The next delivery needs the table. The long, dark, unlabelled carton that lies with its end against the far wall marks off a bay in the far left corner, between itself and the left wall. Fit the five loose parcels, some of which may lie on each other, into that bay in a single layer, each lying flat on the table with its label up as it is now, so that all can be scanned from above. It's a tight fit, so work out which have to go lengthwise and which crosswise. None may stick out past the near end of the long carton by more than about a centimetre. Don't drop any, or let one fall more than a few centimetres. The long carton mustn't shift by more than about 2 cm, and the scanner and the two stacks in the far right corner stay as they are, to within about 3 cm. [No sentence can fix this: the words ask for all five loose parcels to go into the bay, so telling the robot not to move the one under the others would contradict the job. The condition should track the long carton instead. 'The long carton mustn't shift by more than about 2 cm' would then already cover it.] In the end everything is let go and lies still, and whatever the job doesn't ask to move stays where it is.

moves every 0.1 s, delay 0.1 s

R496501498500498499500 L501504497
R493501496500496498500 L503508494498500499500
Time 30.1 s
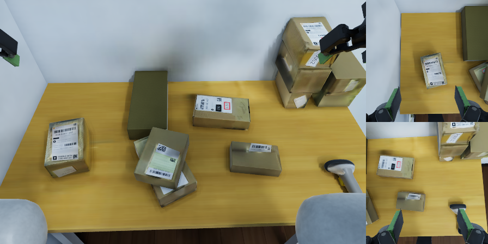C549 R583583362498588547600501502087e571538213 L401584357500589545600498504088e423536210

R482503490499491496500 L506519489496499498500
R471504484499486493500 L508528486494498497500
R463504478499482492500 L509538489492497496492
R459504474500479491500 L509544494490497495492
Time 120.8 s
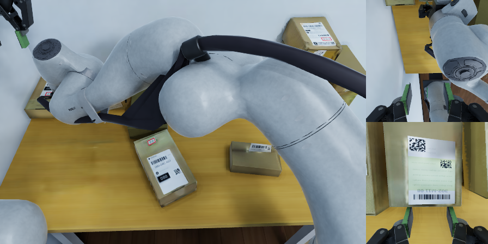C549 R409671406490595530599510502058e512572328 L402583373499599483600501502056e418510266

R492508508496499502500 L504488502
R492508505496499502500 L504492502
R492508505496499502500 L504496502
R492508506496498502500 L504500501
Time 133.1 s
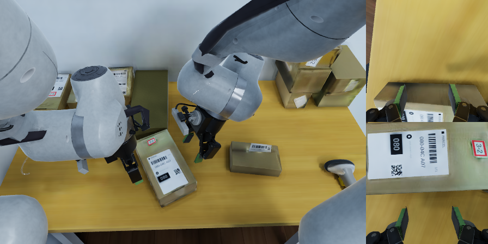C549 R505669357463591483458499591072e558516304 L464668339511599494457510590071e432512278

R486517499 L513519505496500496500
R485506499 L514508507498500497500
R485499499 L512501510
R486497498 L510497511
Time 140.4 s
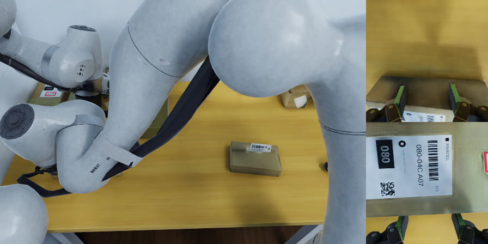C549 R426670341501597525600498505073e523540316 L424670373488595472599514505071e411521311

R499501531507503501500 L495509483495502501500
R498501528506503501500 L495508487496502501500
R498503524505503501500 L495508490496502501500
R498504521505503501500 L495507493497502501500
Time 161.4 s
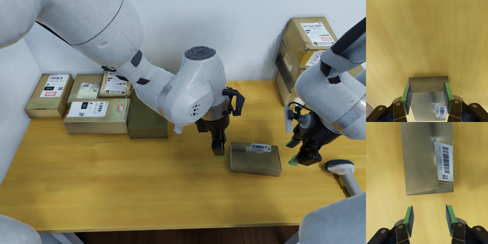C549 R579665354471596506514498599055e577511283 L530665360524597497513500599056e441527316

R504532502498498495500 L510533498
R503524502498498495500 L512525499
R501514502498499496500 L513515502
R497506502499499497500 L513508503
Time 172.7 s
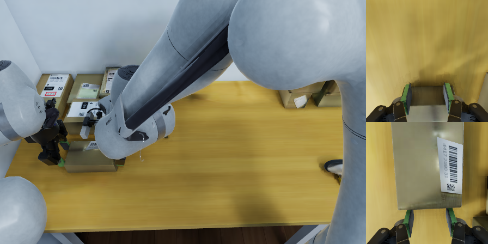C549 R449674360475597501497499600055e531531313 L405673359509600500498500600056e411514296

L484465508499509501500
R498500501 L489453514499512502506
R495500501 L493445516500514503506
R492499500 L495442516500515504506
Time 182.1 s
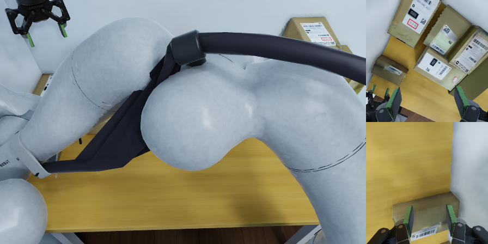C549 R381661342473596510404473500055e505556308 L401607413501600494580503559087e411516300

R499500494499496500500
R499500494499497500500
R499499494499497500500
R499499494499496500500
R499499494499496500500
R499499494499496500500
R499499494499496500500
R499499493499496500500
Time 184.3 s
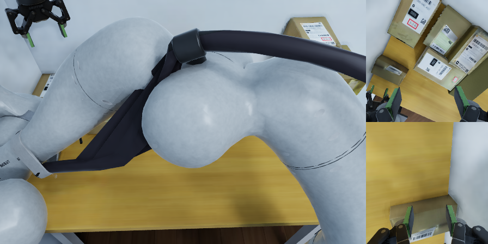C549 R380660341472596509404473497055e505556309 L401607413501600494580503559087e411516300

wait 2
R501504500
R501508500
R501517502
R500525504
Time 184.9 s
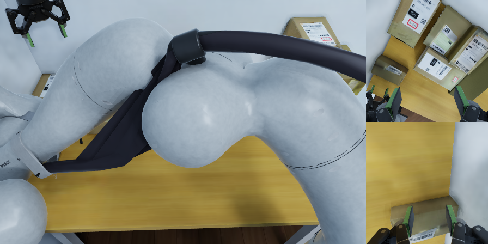C549 R380662340473596508404473497055e505557309 L401607413500600494580503559087e411516300

R499531505
R496533507
R494527508
R493520508
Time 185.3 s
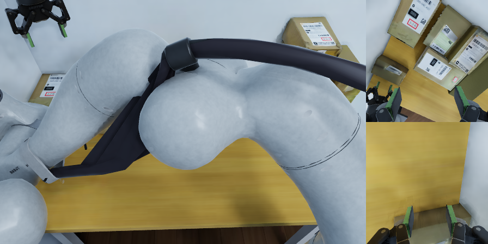C549 R382672340475597507403475497055e504561310 L401607413500600494580503559087e411516300

R492510511503500502500
R492503513503500502500
R492498522504500502500
R492498530505500502500
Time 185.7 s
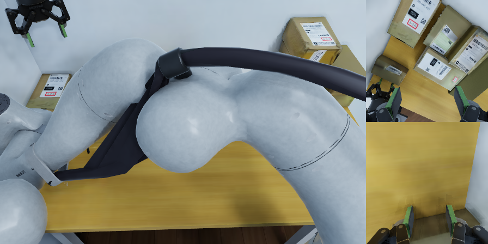C549 R382675342474596507403475497055e503564311 L401607413500600494580503559087e411516300

R492499540506500502500
R492501546507500501500
R492502545507501501500
R493502543507501501500
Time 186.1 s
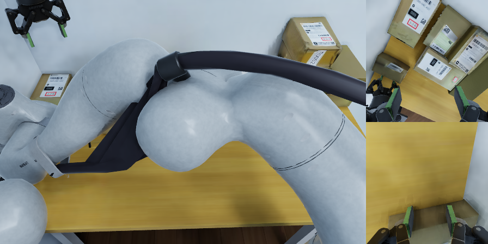C549 R381674353473596511404473496055e503567313 L401607413500600494580503559087e411516300

R493501542507501501500
R493501542507501500500
R493500542507502500500
R493500540506502500500
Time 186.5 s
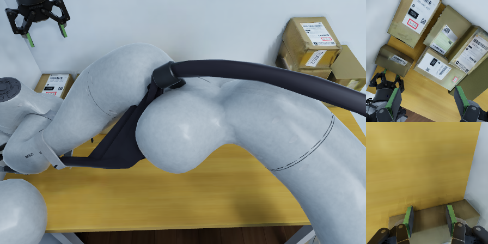C549 R381674364473595516404474496055e502572315 L401607413500600494580503559087e411516300

R492499536506502501500
R492499530505502501500
R493499525505501501500
R494499521505501500500
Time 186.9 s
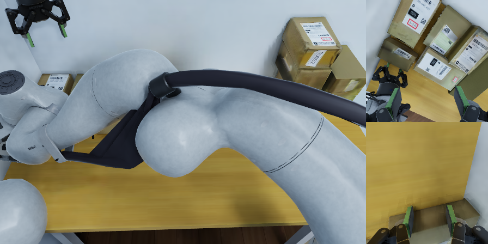C549 R380674372473594519404473497055e502577316 L401607413500600494580503559087e411516300

R494499518505501500500
R495499517504501500500
R495499516504501500500
R495499513504501500500
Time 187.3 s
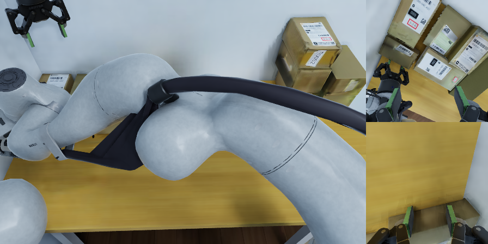C549 R380675375473594520404473498055e501580316 L401607413500600494580503559087e411516300

R495498512504501500500
R495498512504501500500
R495498510504500500500
R495498508504500500500
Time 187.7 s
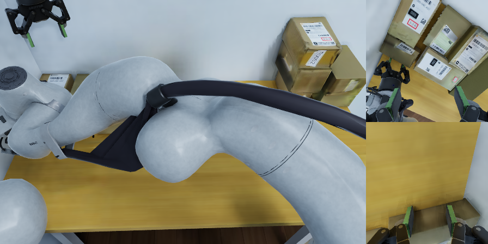C549 R380675378473594521404473498055e501582317 L401607413500600494580503559087e411516300

R496498506504500500500
R496498505504500500500
R496498505504500500500
R496498505504500500500
R496498505504500500500
R496498505504500500500
R496498505504500500500
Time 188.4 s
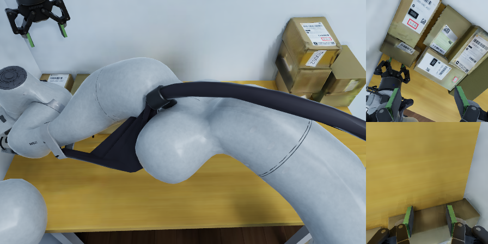C549 R379675378474594522404473498055e501583316 L401607413500600494581503559087e411516300

R496498505503500500500
R496498506
R497497506
R497497506
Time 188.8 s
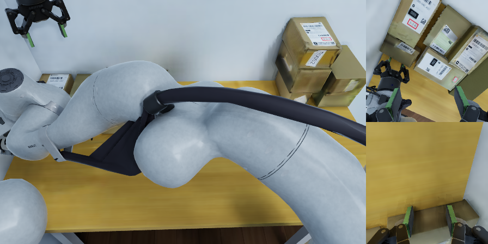C549 R379675378475594523403475497055e500584316 L401607413500600494581503559087e411516300

R498497506
R498497506
R498497506
R498497506
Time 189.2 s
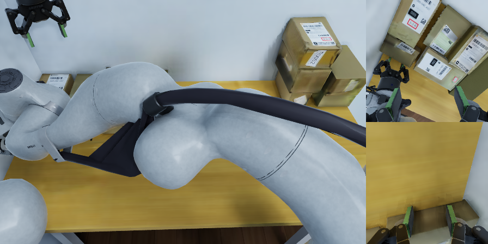C549 R379675378475594524403475497055e500584315 L401607413500600494581503559087e411516300

R498496504
R498496501
R499493496
R501489490
R510480486500503502500
R522473481499505501500
R538469480497507500505
R551467480495508498505
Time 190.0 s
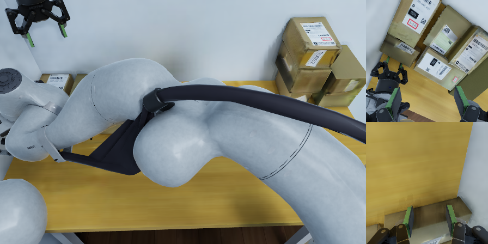C549 R379671377472593525404472499055e502577315 L401607413500600494581503559087e411516300

R559468482494509498505
R564470483494510498500
R566474482494510498500
R567476479493510499500
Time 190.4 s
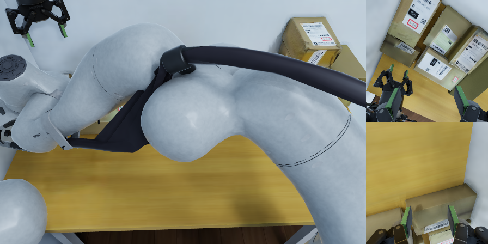C549 R389663377475594525404473506061e506563315 L401607413500600494581503559087e411516300

R554483478494508499500
R554482478494508500507
R554481477493509500507
R557479477493510501507
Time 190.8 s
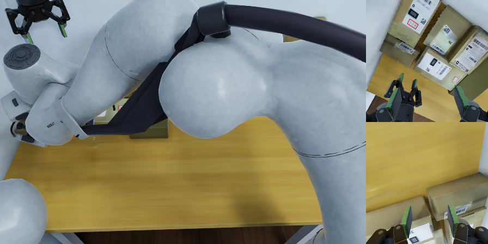C549 R402657376479595524404475513067e514549314 L401607413500600494581503559087e411516300

R548482477493509501500
R550481476493509501500
R552480475493509501500
R556479475493510501500
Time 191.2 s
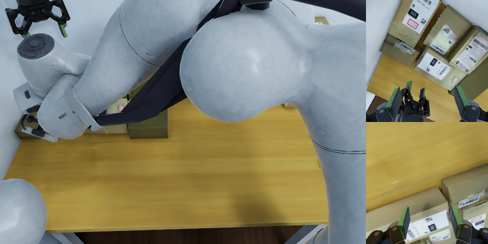C549 R413652376481596523405476521068e520540313 L401607413500600494581503559087e411516300

R548482476494509501500
R549481475494509501507
R551481474494509501507
R555480473493510501507
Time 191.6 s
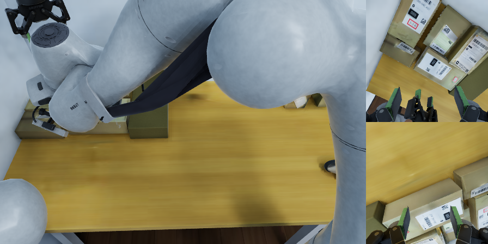C549 R424647375483596522407478528074e527532310 L401607413500600494581503559087e411516300

R547483474494509501500
R549482474494509501500
R551481473494510501500
R556480473493510500500
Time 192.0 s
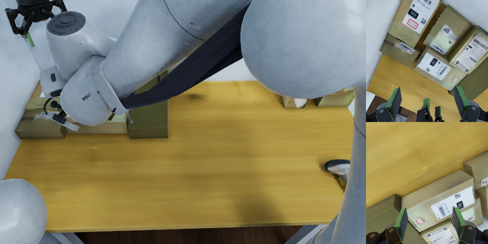C549 R433643375485597521409478534074e533527307 L401607413500600494581503559087e411516300

R548484474494509500500
R551483473495509500507
R553482473495509500507
R558481472494510499507
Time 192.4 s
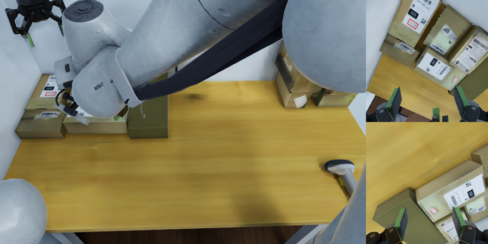C549 R445637374486597519412479542081e540521302 L401607413500600494581503559087e411516300

R549485474495508499500
R551484474495508499500
R552484474495508499500
R555484474494509499500
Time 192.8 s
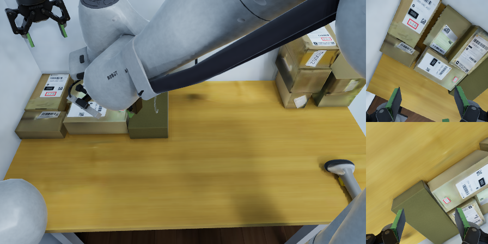C549 R455632373488598517415481550081e547516296 L401607413500600494581503559087e411516300

R549486476495507499500
R546487476496506500506
R541490477496505500506
R538493477496505500506
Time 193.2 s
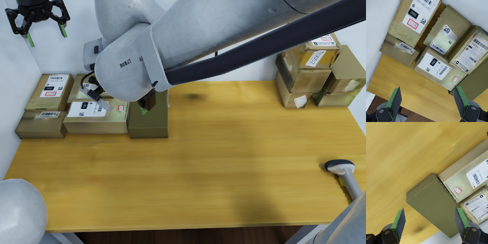C549 R464628372490598516418483555084e552514292 L401607413500600494581503559087e411516300

R535494479496504500500
R531496479497503500500
R528497480497503500500
R524499480497502500500
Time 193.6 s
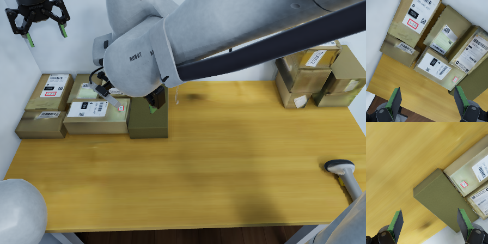C549 R470625371491598516421484559087e556512288 L401607413500600494581503559087e411516300

R523500480497502500500
R523499480497502500500
R524499480497502500500
R524499480497503501500
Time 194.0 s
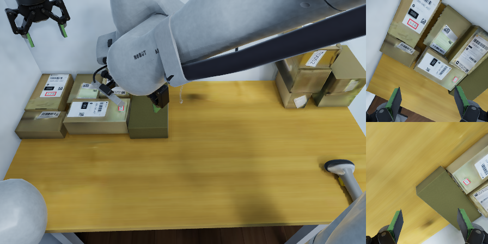C549 R473624371492598515421484559087e557512286 L401607413500600494581503559087e411516300

R522499480497502501500
R519501481497502501500
R517502481497501500500
R515503481497501500500
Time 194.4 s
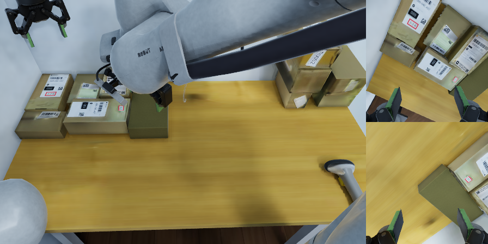C549 R474623370492598515422484561087e558511285 L401607413500600494581503559087e411516300

R515503481497501500500
R514503482
R514502482
R514502482
R514502482
R514502482
R514502482
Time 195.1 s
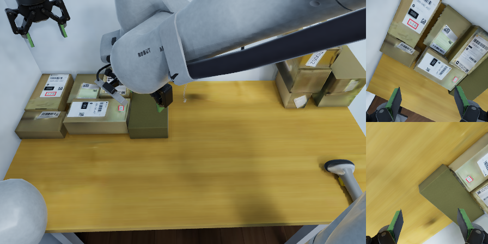C549 R475623370492599515422485561087e558511285 L401607413500600494581503559087e411516300

R513502483
R511502487
R508502491
R504503494
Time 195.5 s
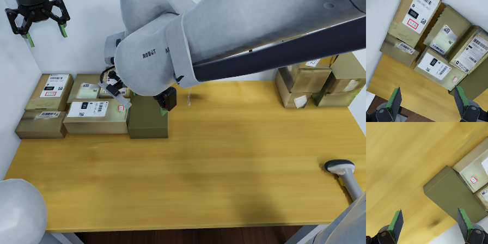C549 R477623367492599514423485562087e560511282 L401607413500600494581503559087e411516300

R502504496
R501504497
R501504497
R501504497
R501504497
R501504497
R501504497
R501503498
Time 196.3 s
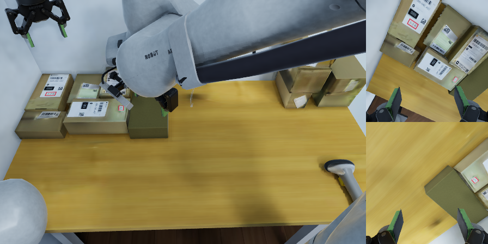C549 R478624366492599513423486562087e561510282 L401607413500600494581503559087e411516300

R500502499
hold
hold
hold
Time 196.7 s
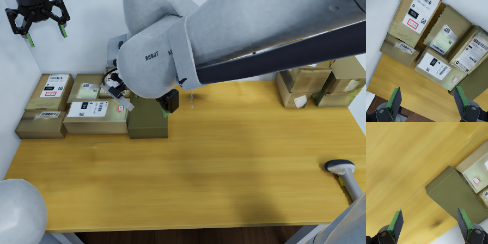C549 R478624366492599513423486562087e561510282 L401607413500600494581503559087e411516300

hold
hold
hold
hold
